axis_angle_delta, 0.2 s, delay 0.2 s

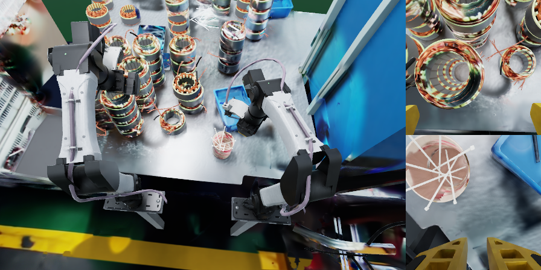R 246 -150 175, 10 8 -99, 88 -48 5, 15. L 278 273 318, 47 1 -88, 1 -100 -1, 94. Camera -177 -14 878, 48 2 -88, 8 -100 2

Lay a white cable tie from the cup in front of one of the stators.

right position: -0.5 1.5 -1.8; rotation: -0.20 -0.16 0.97 10.2; gripper: 1.4
